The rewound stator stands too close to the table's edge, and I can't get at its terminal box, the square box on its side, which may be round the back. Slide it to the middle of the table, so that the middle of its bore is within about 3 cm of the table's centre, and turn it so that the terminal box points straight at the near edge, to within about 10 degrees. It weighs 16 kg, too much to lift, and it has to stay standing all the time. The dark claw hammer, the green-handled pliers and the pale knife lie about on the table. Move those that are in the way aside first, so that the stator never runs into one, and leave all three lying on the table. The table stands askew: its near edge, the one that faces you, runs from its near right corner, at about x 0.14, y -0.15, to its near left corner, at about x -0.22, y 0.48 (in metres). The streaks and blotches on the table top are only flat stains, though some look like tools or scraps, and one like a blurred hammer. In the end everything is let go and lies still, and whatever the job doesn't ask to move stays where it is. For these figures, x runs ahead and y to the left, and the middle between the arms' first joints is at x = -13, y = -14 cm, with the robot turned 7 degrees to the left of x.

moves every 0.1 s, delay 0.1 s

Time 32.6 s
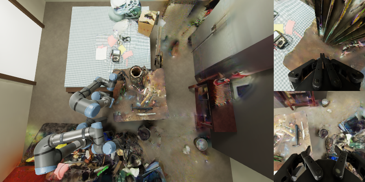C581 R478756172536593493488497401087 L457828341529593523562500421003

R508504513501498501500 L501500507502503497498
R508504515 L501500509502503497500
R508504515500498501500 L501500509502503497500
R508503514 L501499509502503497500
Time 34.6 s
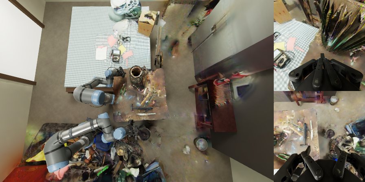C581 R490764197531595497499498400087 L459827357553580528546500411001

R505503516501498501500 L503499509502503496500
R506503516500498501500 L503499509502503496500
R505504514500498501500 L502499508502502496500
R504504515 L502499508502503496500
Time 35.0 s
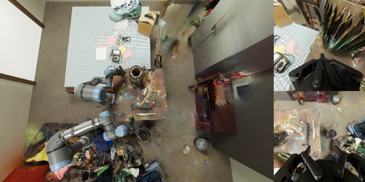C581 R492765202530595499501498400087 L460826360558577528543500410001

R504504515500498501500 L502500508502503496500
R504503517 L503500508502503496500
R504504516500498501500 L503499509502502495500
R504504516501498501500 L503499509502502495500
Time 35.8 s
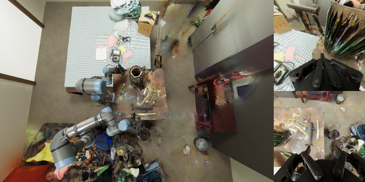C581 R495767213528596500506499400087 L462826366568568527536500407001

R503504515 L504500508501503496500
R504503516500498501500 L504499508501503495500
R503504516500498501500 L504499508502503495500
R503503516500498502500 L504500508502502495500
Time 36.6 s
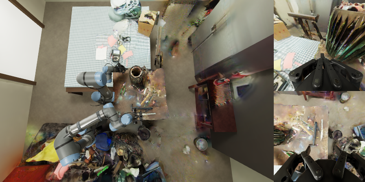C581 R497770225525597502510499400087 L465825372577559524530500405001

R503503516501498501500 L506501506501502495500
R502504517 L507500506502502495500
R503503516500498501500 L507500506502502495500
R503503517 L507500506501503495500
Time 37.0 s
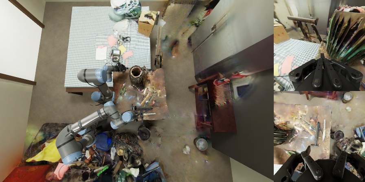C581 R498771230524597503512500401087 L468825374581554523527500404001

R503503516500498501500 L507500506501503495500
R502504516501498501500 L507500506501503495500
R503503515 L506500505501502495500
R502503516500498501500 L507501503501502496500
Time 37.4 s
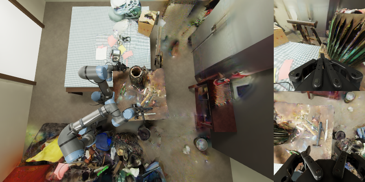C581 R499772236523597504514500401087 L470825376585548521524500403001

R502503516 L506501502501502496500
R502503517500498501500 L507501501501502496500
R502504516500498501500 L508500501501502495500
R502504517 L508500501501502496500
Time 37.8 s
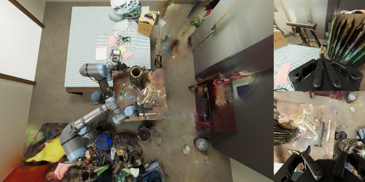C581 R500773241522597504516501401087 L472825377588543519522500402001

R501504517500498502500 L508501501501503496500
R502503517 L508501500501503496500
R501503515500498501500 L507501500501502496500
R501503515500498501500 L507501500500501497500
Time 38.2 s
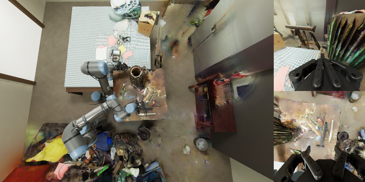C581 R501774247520598505518501402087 L475825377591538517519500402001

R501503515 L506501499500501497500
R502503517500498501500 L506501499500502497500
R501504517500498501500 L505500498500502497500
R501504517 L505500499
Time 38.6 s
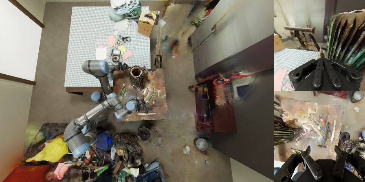C581 R501775253519598505521501402087 L477826377592535516517500401001

R501504517501498501500 L506501498500501498500
R501503517500498501500 L506501499501501497500
R502503515 L505501499501501497500
R501503515500498501500 L504501499
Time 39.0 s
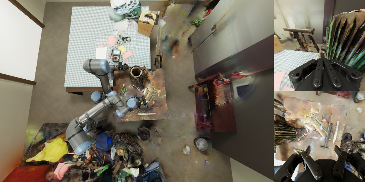C581 R502776259518598506523502403087 L479826377594532515516500401001

R501503515 L504501498
R501503517501498502500 L504501498
R501503517500498502500 L503501499
R501504517 L503501499
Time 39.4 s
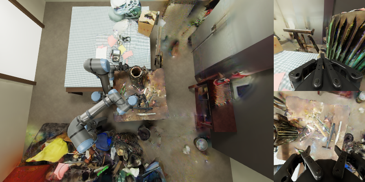C581 R502777264516598507525503403087 L480826377594531515516500401001

R500503517500498501500 L503501499
R500504517 L503501498
R500503515500498501500 L503501499
R500503516 L502501499
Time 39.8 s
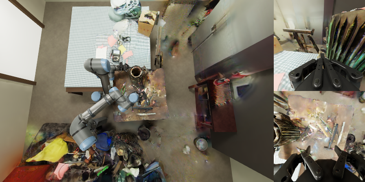C581 R503778270515599508527503404087 L481826376594531515516500401001

R501503516500498501500
R501503517500498501500
R501503517500497501500
R500503517
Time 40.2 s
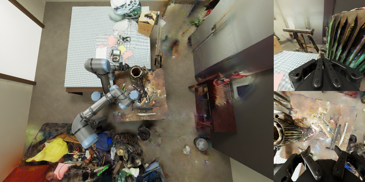C581 R503779276514599508529504404087 L481826376594531515516500401001

R500504517500498501500
R500504517500498502500
R500503515
R500503515500498501500
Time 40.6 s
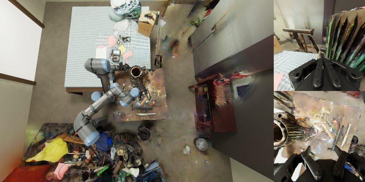C581 R503780281512599508531504405087 L481826376594531515516500401001

R500503516
R500503517501498501500
R500503517
R500503517500498502500
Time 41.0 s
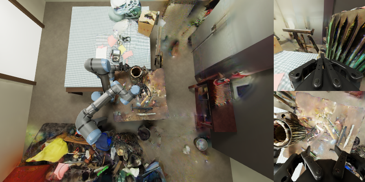C581 R503781287511599509533505406087 L481826376594531515516500401001

R500503517
R500503517500498501500
R499503515500498501500
R499503516
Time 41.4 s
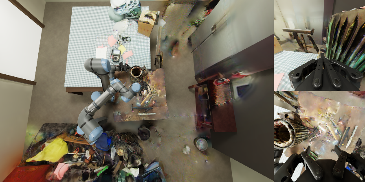C581 R503782293510599509535505407087 L481826376594531515516500401001

R499503516500498501500
R500504517501498501500
R500503517500498501500
R500503517500498501500
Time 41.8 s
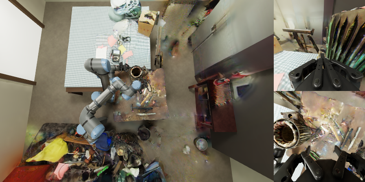C581 R503782299508599510537506407087 L481826376594531515516500401001

R499503517500498501500
R500504517500498502500
R499503516
R500503515500498501500
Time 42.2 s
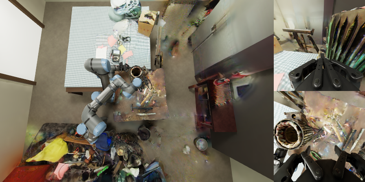C581 R504783305506599510539507408087 L481826376594531515516500401001

R499503515
R499503517500498501500
R499503517500498501500
R499503517500498502500
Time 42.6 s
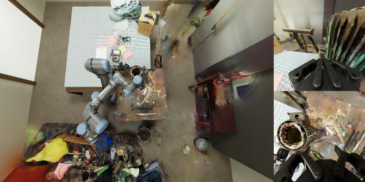C581 R503784310505599510541507409087 L481826376594531515516500401001

R499503517500498501500
R499503518500498501500
R499503515
R500503515500498501500
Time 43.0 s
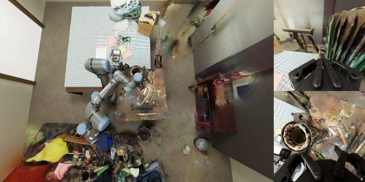C581 R503784316504599511543508410087 L481826376594531515516500401001

R499503515
R499503515500498502500
R499503513
R499503512500498501500
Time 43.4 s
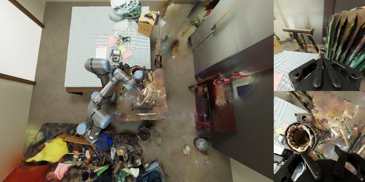C581 R503785321502599511545509411087 L481826376594531515516500401001

R499503511
R499503510
R500502509500499501500
R499502508
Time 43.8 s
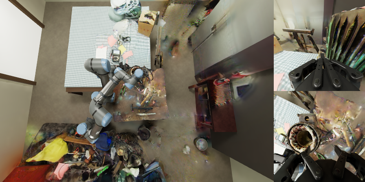C581 R503785325502599511546509412087 L481826376594531515516500401001

R499502507
R499502506
R500502506500499501500
R500502506
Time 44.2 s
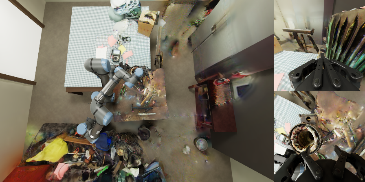C581 R503786327501599511546510412087 L481826376594531515516500401001

R499502505
R499502504
R499502504
R500502504
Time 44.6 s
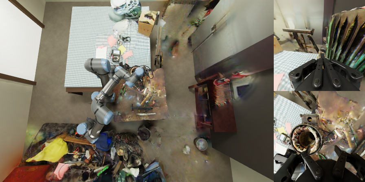C581 R503786329500599511547510412087 L481826376594531515516500401001

R500502504
R499502504500499500500
R499502504
R499501503
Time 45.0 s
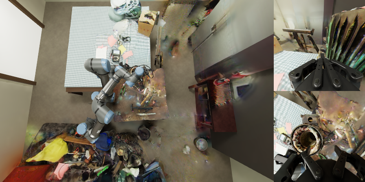C581 R503786330500599511547510413087 L481826376594531515516500401001

R500501503
R499501503
R500502504
R499502504
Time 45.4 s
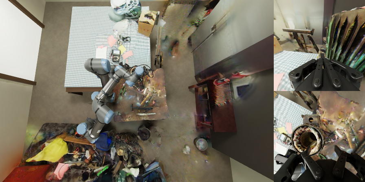C581 R503786331500599512548510413087 L481826376594531515516500401001

R500502504500499501500
R499502503
R500502502
hold
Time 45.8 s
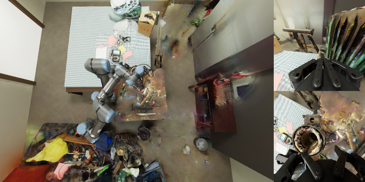C581 R503786332500599512549510413087 L481826376594531515516500401001

hold
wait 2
R501507500 L501500499
R501512500
R501516500
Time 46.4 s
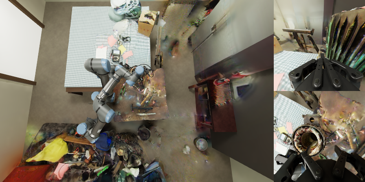C581 R503788332499599511549510413087 L481826376594531515515500401001

R501507500
R500507501 L500500499
R500509501 L501500498
R500514502 L501500498
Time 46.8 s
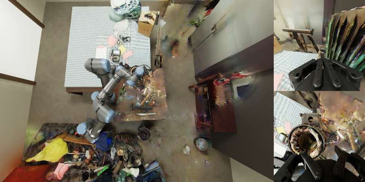C581 R504793332499599511549510413087 L481826376594531515516500401001

R500513502 L501500498
R499512502 L501500499
R498512502 L501500499
R499507502
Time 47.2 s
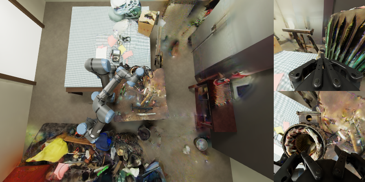C581 R504799333499599511549510413087 L482826375594531515516500401001

R499506502 L501500499
R499506502
R499507502
R500506502 L501500499
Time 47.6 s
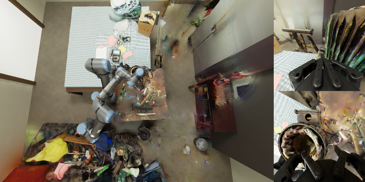C581 R504802333499599511549510413087 L482826375594531515516500401001

R500506502
R499507501
R499505501
R500502499500500500487 L501500499
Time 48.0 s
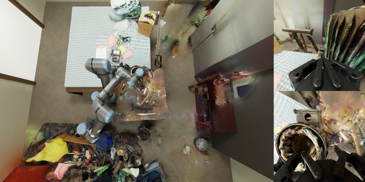C581 R504804333499599512549510413087 L482826375594531515516500401001

R501498499500500500487 L501500498
R500500498500500500488 L501500497
R500499499 L501500497
R501500498 L502500497
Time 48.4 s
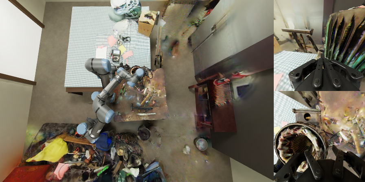C581 R504805333499599511549510413074 L482826374594531515516500401001

R502496498 L502500497
R502497497 L502500497
R501497498 L502500497
R501497498 L502500497
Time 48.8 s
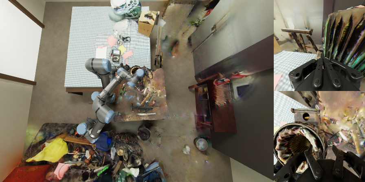C581 R504805332499599511549510413074 L483826373594531515516500401001

R501497498 L501500497
R501497497 L501500498
R501498498 L501500498
R501499498 L502500498
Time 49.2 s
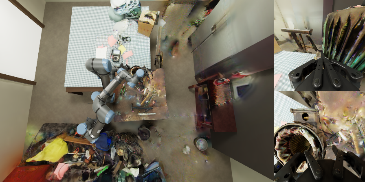C581 R505805331499599511549510413074 L483826372594531515516500401001

R501498498 L501500498
R501499498 L501500498
R502498498 L501500498
R502498498 L501500498
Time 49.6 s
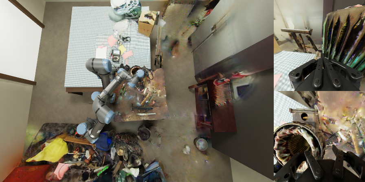C581 R505805331499599511549510413074 L484826372594531515516500401000

R502498498 L502500497
R502499498 L502500497
R502499498 L502500497
R501499498 L502500497
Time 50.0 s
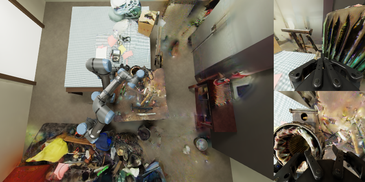C581 R505805331499599512549511413074 L484826372594531516516501401000

R501499498 L502500497
R501499498 L502500497
R501499498 L502500497
R501499498 L502500497
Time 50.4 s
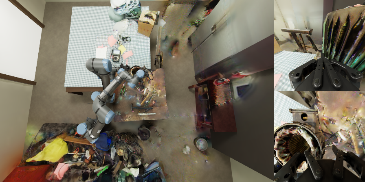C581 R505805330499599512549511413075 L484826372594531516516501401000

R501499498 L502500497
R501499498 L502500497
R501499498 L502500497
R501499498 L502500497
R501499498 L502500497
R501499498 L502500497
R501499498 L502500497
R502499497 L502500497
R503499496 L502500497
R504499495 L502500496
R504499494 L503500495
R505499493 L503499494
R504499493 L504499494499502500500
R504499493 L503499494
R504499493 L504499494
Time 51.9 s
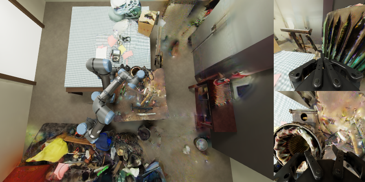C581 R506805329499599512549511413075 L484826371594532515515500401000

R504499493500501499500 L503499494
R504499493 L504499494
R503499494 L503499495
R504499494 L504499495
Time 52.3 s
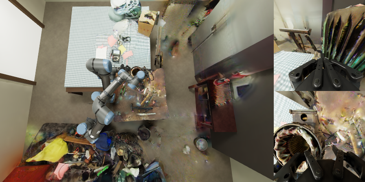C581 R507805328500599513549511413075 L485826370594531514515500401000

R504499494 L503499494
R504499493 L503499494
R504500493 L503500494
R503500494 L504500494500502500500
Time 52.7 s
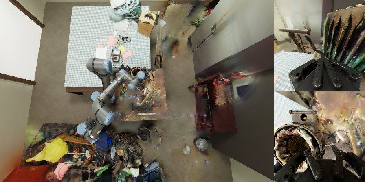C581 R507805327500599512548511413075 L485826369594531514515500401000

R504500493500500499500 L504500494
R504500493 L503499494
R503499493 L503498494
R503499494 L503498494
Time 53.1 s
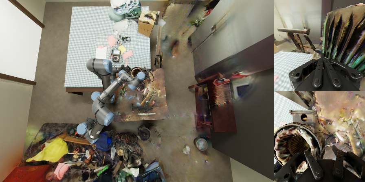C581 R508805326501599513549511413075 L486826367594532513514500401000

R503499494 L504498495
R504500494 L504499494
R504500494 L503499494
R504500494 L503499494
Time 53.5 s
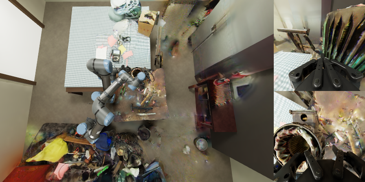C581 R508805325501599513549511413075 L487826366594532513514500401000

R503500494500501499500 L503499494
R503500493 L504499494500501500500
R503499493 L504500494
R503499493 L504500494
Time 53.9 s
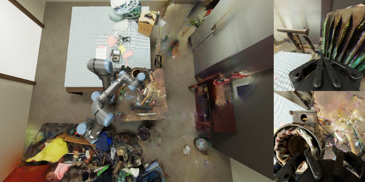C581 R509805324501599513548511413075 L487826366594532513514500401000

R503499494 L503499494499502500500
R504499494 L503499494
R504500494500500499500 L503499494
R504500494 L504498494
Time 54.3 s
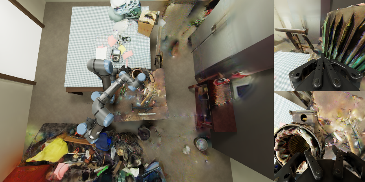C581 R509805323501599513548511413075 L488826364594533512513500401000

R503500494 L503499494
R503500493 L503499494
R503500493 L503499493
R503500493 L504499493
